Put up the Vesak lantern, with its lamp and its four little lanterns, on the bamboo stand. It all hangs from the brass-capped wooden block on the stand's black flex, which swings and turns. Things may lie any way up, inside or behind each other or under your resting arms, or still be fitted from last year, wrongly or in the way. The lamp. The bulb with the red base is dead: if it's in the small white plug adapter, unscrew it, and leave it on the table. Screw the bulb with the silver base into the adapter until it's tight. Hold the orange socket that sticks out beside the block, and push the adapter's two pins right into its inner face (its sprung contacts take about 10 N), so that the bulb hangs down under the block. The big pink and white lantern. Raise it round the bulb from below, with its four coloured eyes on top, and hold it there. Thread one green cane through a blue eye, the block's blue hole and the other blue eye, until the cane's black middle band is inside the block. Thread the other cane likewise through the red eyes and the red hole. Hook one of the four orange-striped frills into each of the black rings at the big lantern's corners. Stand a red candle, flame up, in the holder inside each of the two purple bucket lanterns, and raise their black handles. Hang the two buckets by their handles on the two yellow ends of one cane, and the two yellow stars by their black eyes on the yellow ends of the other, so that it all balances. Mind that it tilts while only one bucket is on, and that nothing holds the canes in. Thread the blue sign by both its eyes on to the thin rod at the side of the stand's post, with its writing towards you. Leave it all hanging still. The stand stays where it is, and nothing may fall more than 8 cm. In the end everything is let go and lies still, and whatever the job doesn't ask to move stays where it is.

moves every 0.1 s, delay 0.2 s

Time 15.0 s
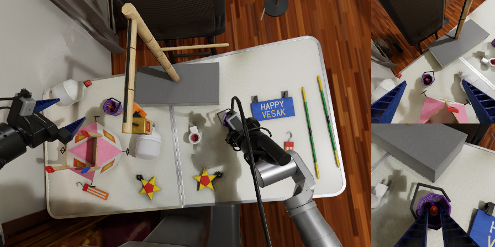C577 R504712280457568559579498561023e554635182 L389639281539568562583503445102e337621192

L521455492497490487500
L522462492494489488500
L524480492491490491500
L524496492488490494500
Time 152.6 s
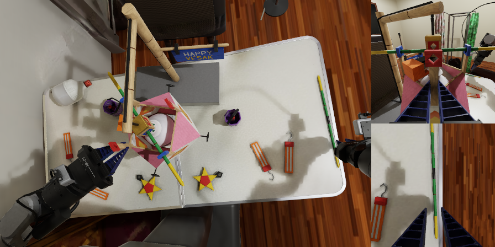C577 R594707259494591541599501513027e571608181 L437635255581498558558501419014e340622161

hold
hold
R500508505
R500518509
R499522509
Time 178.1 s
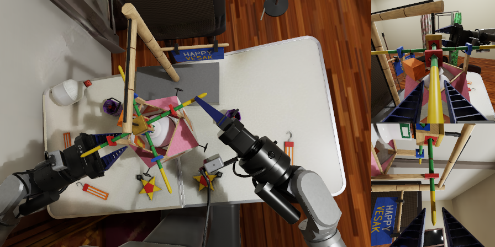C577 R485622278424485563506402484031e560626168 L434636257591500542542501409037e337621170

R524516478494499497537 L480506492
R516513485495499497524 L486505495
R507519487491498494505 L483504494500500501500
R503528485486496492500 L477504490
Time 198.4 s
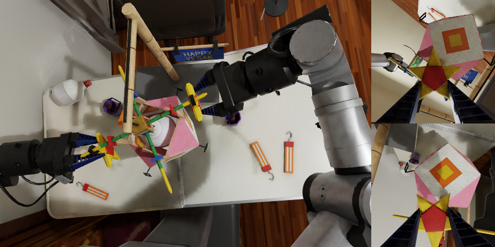C577 R480642280418555483529514405049e549603231 L422637252592538510468558575048e331612183

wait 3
R500502500 L500502500
R500503500 L500503500
R500502500 L499502501
hold
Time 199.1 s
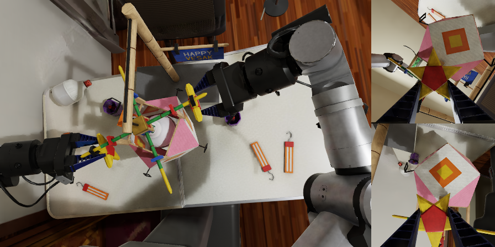C577 R480642280418555483529514405049e549603231 L422638252592538509468559574048e331612183

R501502500500500500517 L500500500500500500515
R501502500500500500517 L501500500500500500515
R500501501500500500512 L501500500500500500510
hold
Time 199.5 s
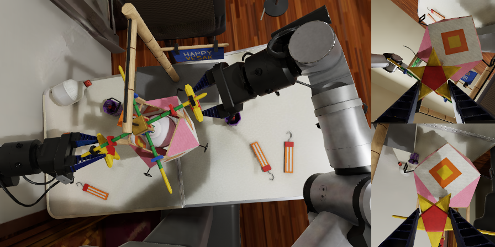C577 R480642280418555483529514405064e549604231 L421638252592538509468559574061e331612183

hold
hold
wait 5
R509499504 L491495499
R517498508 L482491498
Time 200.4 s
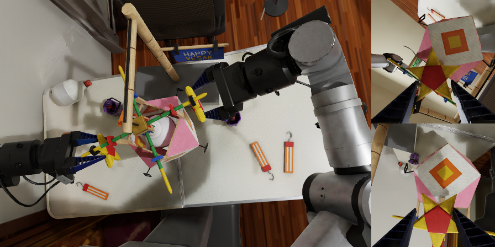C577 R480642281418555483529514405065e549603231 L421638252592538509468559574062e331611182

R525502507 L473490498
R529507504 L471489498
R530517498501499498494 L467492498499498501494
R527522495503498496494 L464494497499497502494
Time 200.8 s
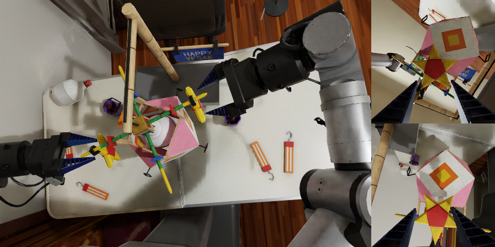C577 R489643282419555483529514405065e548602233 L413634251592538509468559574062e330609180

R521520494502498496488 L469496497499497503490
R518524492503497495490 L473507498497495505493e496481489
R516530490505496493494 L474517498495493508500e496478488
R515531489506495492500 L475522497494493509500
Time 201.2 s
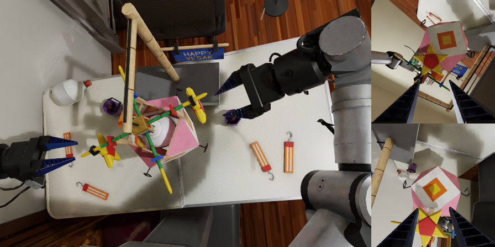C577 R498652280423561482534517408052e549603231 L401634250590542512463559572050e329604175

R515530488506494493500e509499493 L476521497494493509500
R517530488506493493500e509498493 L476522498494492509500
R519530487505493492500 L477521498494492509500
R518528488506493492500 L478521497494493509500
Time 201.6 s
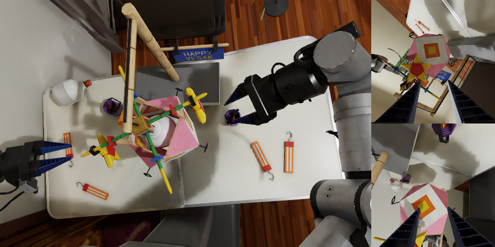C577 R505664275432571482544521412051e552604228 L391643250582555517448559561050e328598171

R519529488506492492500 L476522497494493509500
R517526488505493493500 L478521497495493508500
R518525489506492493500 L477522497494492509500
R521525488507491492500 L475524497493492510500e499483498
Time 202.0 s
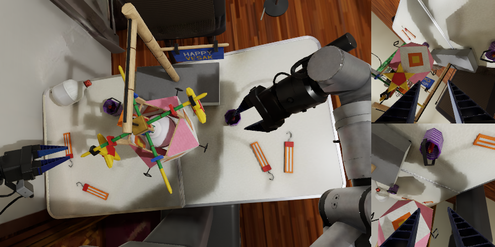C577 R512676271442579482555522419051e555604225 L382652249572566521434556551050e328593168

R517520490505493494500 L479519497495493508500
R517520489505492494500 L478520497494493509500
R520522490506490493500 L475523497493492510500
R518518490504492494500 L479520497495494508500
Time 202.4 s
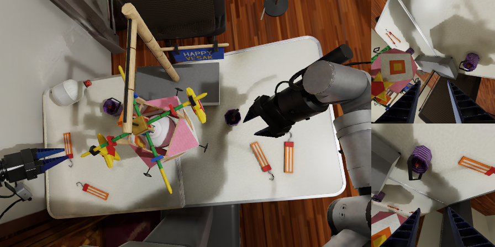C577 R520684267453586483566523429051e558604222 L372661248560577522422550538050e328589167

R518517491504492494500 L479522495495493508500
R521519491506490493500 L475525496493492510500
R517516491505492494500 L480521495494494508500
R517514491504492494500 L479521496494493508500
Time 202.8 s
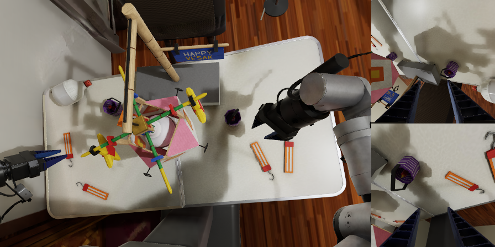C577 R529692264464592484578520440051e560604219 L363670247547586522413542525050e327585169

R520515491505490494500 L475524495493491509500
R517513492504491495500 L478521496494493508500
R517512493504491494500 L478522495494494509500e499484521
R519512494505489493500 L475524496493492510500
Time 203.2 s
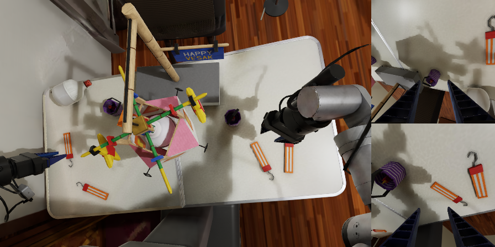C577 R537698260475596487587516453051e562603216 L353680246533593519406531511050e327579176

R516510493504491495500 L478521494494493508500
R515508494504491495500 L479520495494494508500
R510505496502494497500 L486513497496496506500
R511506495502493497500 L481514497496495507500
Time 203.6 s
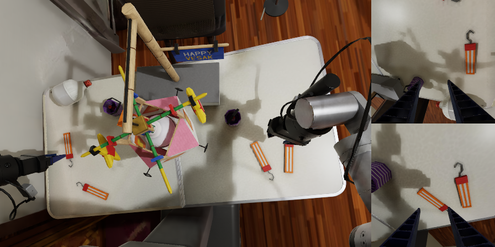C577 R544702259484598490593511465051e564603214 L346688245522597514402522500050e327575183

R512507496503493496500 L482517497495495507500
R514506495503492495500 L481520499495494507500
R513505496503491495500 L482518501496493507500
R512505496503492496500e504502492 L484516499496494506500
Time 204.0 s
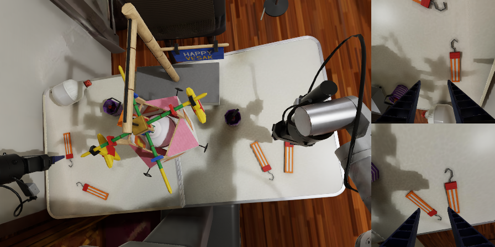C577 R549704258491599493597507475051e565602212 L338694244510599509401511492050e327578187

R509504496502494497500e503503493 L487512499496496505500
R507503498502495497500 L489510499497496504500
R506502499502495497500 L491509500498497503500
R505502498501496498500 L493507499498498503500
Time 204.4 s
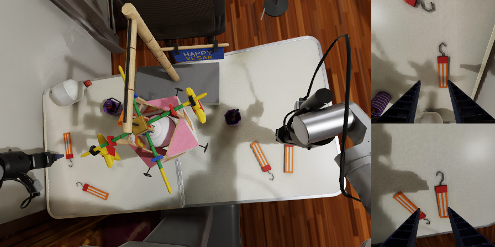C577 R553706257498600496599502485051e566602209 L332700244502600504401502485050e327587186

R505502497501496499500 L494505499498498502500
R505502498501497499500 L495505499499498502500
R504502498501497498500 L495505499499498502500
R503501498501497499500 L496505498
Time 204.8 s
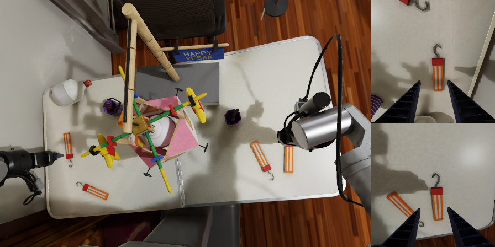C577 R556706256501600497600499491051e567601208 L330702243498600502402498482050e327591187

R503501498501498499500 L495504499499498501500
R503501498 L496504499
R500501498 L498502500
hold
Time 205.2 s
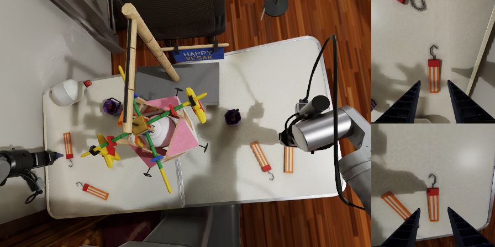C577 R557707256503600499600497493051e567601208 L328704243497600501402497480050e327593187

hold
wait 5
R500512500 L501511500499500501500
R500523500 L501523499
R501527498 L501526498
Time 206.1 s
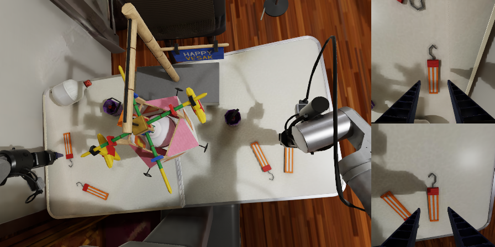C577 R557708256503600499600497493051e567602208 L328705243495600501402496480050e327595187

R502522498 L498521499
R502514499 L499513501
R502511499 L499511501
R502511500 L499510501500500501500
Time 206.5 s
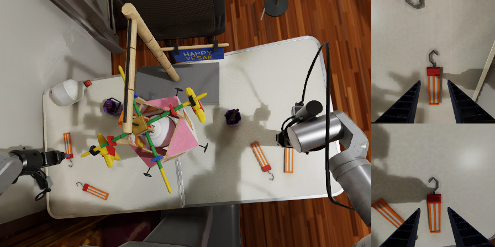C577 R557717255502600499600498493051e565607209 L328714243496600500402496480050e329603188

R501511499500499500500 L499510500
R501506500 L500506500
R501505500 L499505500
R501506500 L499505500
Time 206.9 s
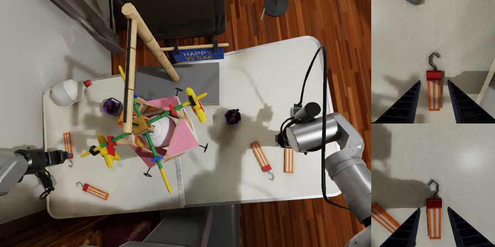C577 R557721255502600499600498494051e563610209 L328717243495600500402495480050e330606188

R501507500 L499506500
R501506500 L499506500
R501506500 L500506500
R501505499 L500505500
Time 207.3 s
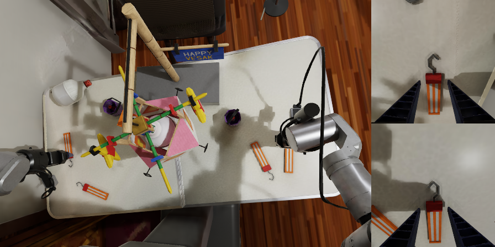C577 R557723255502600499600498494051e563611210 L328720243495600500402495480050e330608188

R501503499500500500460 L500503500500501500460
R501502500500500500460 L499501501500501500460
R501501500500500500463 L499500501500500500463
R500501500500500500472 L500500500500500500471
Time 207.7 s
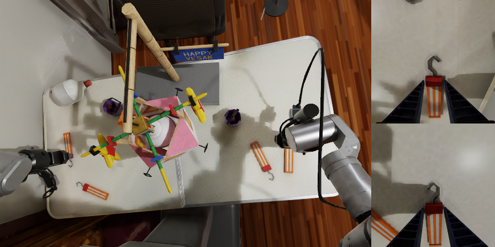C577 R557724255502600499600498494029e562612210 L328721243495600500402495480029e331609188

R500501500500500500472 L500500499500500500472
R501501500500500500472 L500500499500500500472
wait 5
R500489500 L500486500
R500477500 L500471500
R494467506504499501490 L507467506499496496490
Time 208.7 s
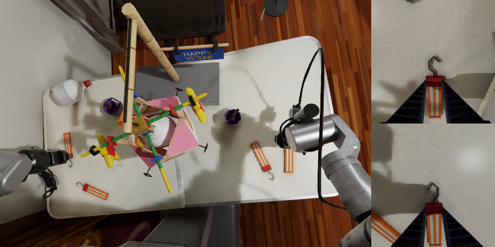C577 R558723255502600499600497494029e563610209 L328719242495600499402495480029e330607188

R487462513509497502490 L516471508498492491490
R481467515513495503490 L521480512498489488490
R477474516515494503490 L522486514498488487490
R476478515515494503490 L524490514498487486490
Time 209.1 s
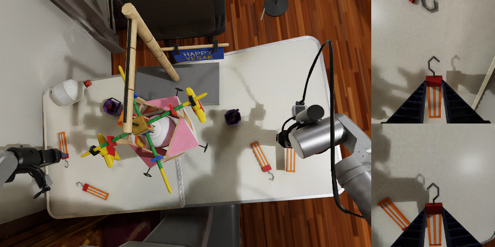C577 R555709259501599510600499496029e568601205 L333708244506600496405505470029e329602189

R476479516515494503490 L523490514498487486490
R477479516515494503490 L523490514497487486490
R477478516516493503490 L523490514497487486490
R477478516516493503490 L524490514498487486490
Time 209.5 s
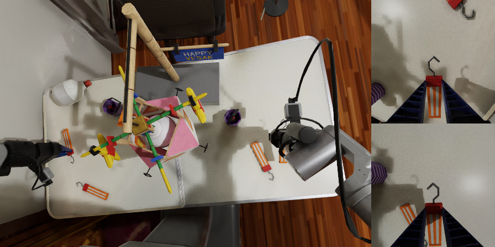C577 R546701266496595532600502505029e572594200 L344704248528596494415522452029e330605191

R477479516515493503490 L524491513498487486490
R478479517515493503490 L524491513497487486490
R479479517515493503490 L524490514497487486490e503504508
R479479516514493503490 L524489514497487486490e502503507
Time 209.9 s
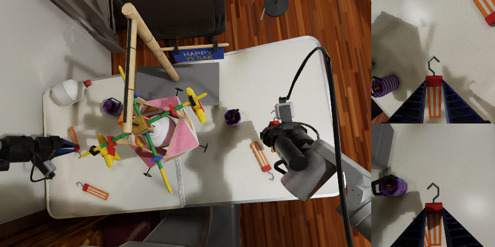C577 R537692274489585552599503515029e573591195 L354700253547588497431534436029e332609194

R479479517514493503490 L521491511497487487490
R480479518514492503490e501511488 L524491511497487486490
R480480518514491504490e501513488 L524491511497487486490
R482480520514491504490 L524491512497487486490
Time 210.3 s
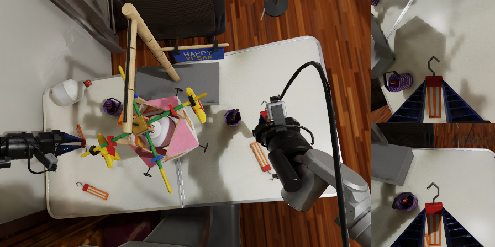C577 R529683281480572567596502527029e574592192 L364696258564577504453543423029e333612195

R484482520513491504490 L524491511497487486490
R485483520512491505490 L524491512497487486490
R486485520511490506490 L523491512497487486490e503507496
R487487520510489506490 L524490512497487485490e502507495
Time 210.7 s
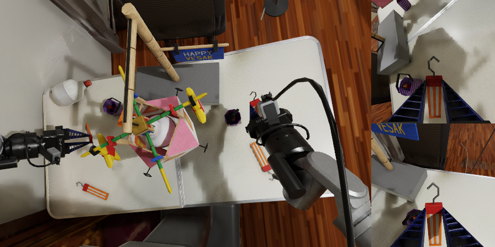C577 R521675289465556575591502541029e573597189 L374692262577563513478545414029e335616194

R487488520509489506490 L524492509496487486490
R486492519508488507490 L525492509497487486490
R485494518507488508490 L524490511498488486490
R484498516506488508490 L524490511497488486490
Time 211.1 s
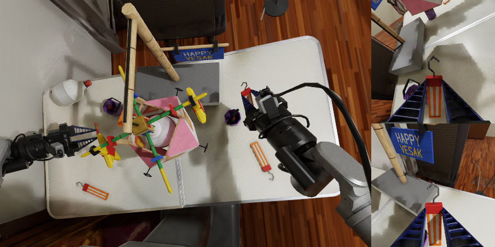C577 R514670296447541574582505557029e572601194 L384688267584547527504543410029e336620191

R481499514505487508490 L524490512497487485490
R478502511505487508490 L525490511497487485490
R475503510506488508490 L524490511497487486490
R470504508506489507490 L523489510498488487490
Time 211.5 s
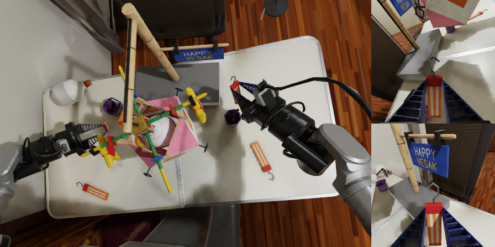C577 R505670301429528565569509572029e567607203 L394684271586531540529535411029e339626186

R468504506506489506490 L522490510498489487490
R476503505504492504490 L515493507498492491490
R477503504504493503490 L514493507498492492490
R470503503506492504490 L515492508498491490490
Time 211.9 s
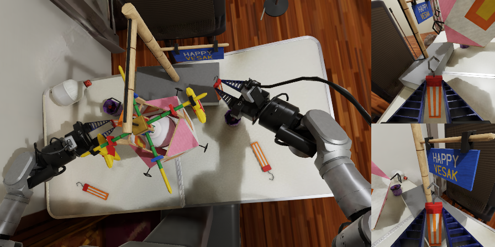C577 R492671302417516554556509582029e559616211 L402681275583519552547525416029e343631180

R469503502506492504490 L516493507499492490490
R474503503505493503490 L514493507499492491490
R476502503504494502490 L513493507499492492490
R478502502504495502490 L512494506499494493490
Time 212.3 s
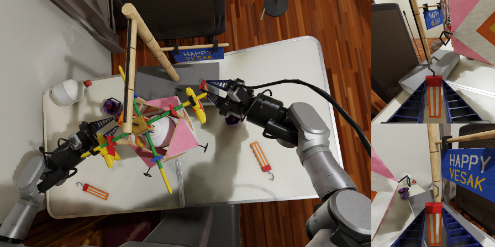C577 R480672303411508545545505589029e550623218 L408678278578511562560515422029e347635176

R483501502504496502490 L509495505499495494490
R489501502502498501490 L506496503499496496490
R492501502502498501490 L506497503499496496490
R492501502 L507496504499496495490
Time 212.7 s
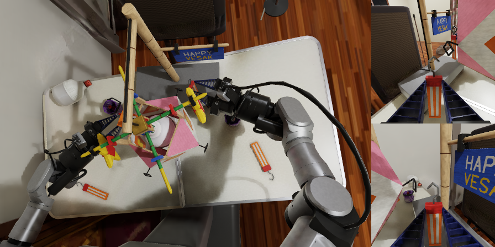C577 R472673303408503539539503592029e542626222 L412677279573506568567508427029e352639174

R492501502502499500490 L507496503499497495490
R494500502502499500490 L506497503499497496490
R494500501 L506498502500497497490
R495500502501499500490 L507498502500497497490
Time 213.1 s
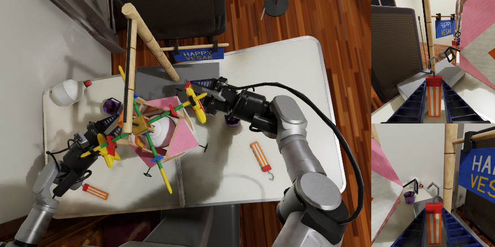C577 R469673303407501537537501593029e539627224 L414675281570503571571504430029e354641172

R494500501501498501490 L505498502499497497490e503502499
R495500502 L505498502499498497490e502501500
R498501502 L504499500
hold
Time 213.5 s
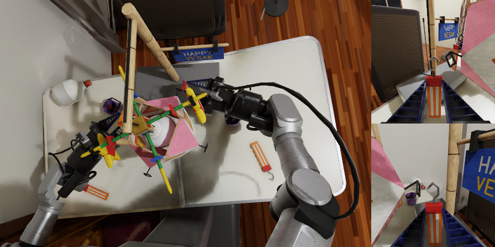C577 R467674303406500535535501594029e536628225 L416675281568501574574500432029e356642171

hold
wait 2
R499499497501501499490 L503500496
R498498493501503498490 L504499493
R498498490 L505499492
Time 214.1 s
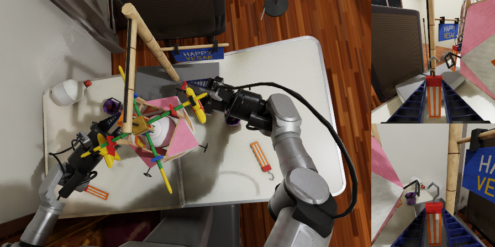C577 R467674303407501536536500593029e537628224 L417674281568500574574500432029e356642171

R496497490 L505499493
R498499494 L506500494
R499500495 L505501495
R500500497 L503501497
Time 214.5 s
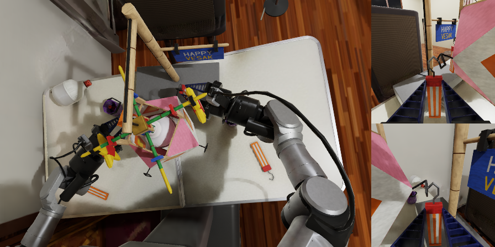C577 R465673299407502537537499593029e542628221 L419674278568500574574500432029e356642168

R500500497 L503502498
R500501497 L503503498
R499503497 L504504497
R499503497 L503504496
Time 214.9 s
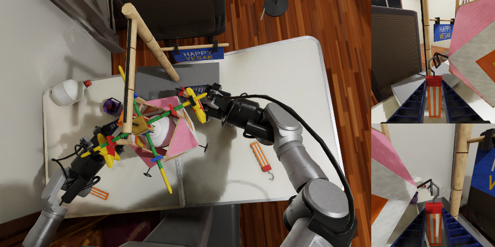C577 R465674297407502537537499593029e543628219 L420675277568500574574500432029e357642167

R500502498 L502503497
L501501499
hold
hold
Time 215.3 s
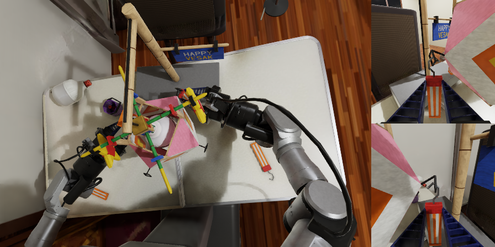C577 R465675296407502538538499593029e543629219 L421676276568500574574500432029e358642167

hold
R501501501 L500502500501501500490
R501503501 L499504500
R501504502 L498505502
R501504502 L498504503501501500490
R501503502 L498502502
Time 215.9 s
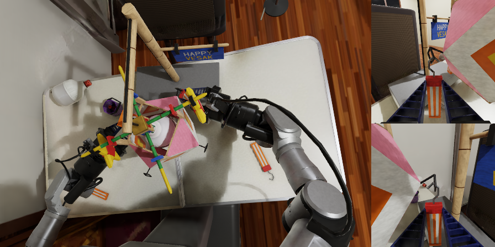C577 R465676297407501538538500593029e542629219 L421677276568500573573500432029e358643168

R501502501 L498500502
R500501501500500500519 L498499501501500500519
R500500500500500500519 L499499501501500500519
R500500500500500500516 L498499502500499500517
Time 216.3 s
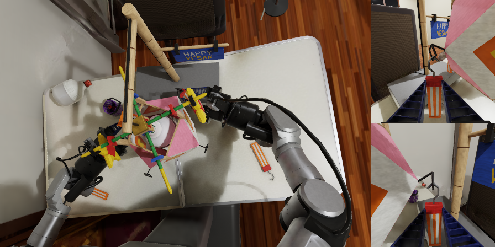C577 R465676297408501538538500592038e541630219 L421678276569499572572501431037e359643168

L499499502
hold
hold
hold
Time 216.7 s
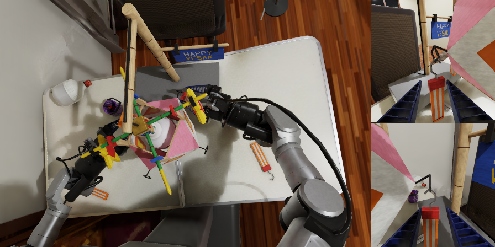C577 R465676297408501538538500593047e541630219 L421678276569499572572501431047e359643168

hold
hold
hold
hold
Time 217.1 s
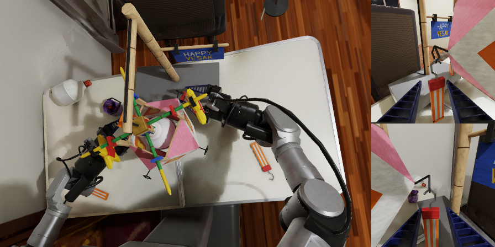C577 R465676297408501538538500593047e542629219 L421678277569499573573501431047e359643167

R509501497 L490500490
R518502493 L481501480
R526504491 L475504474
R527503491 L474503474500501501500
R520502495 L482503482
R519503493499501499500 L481506483498505506500
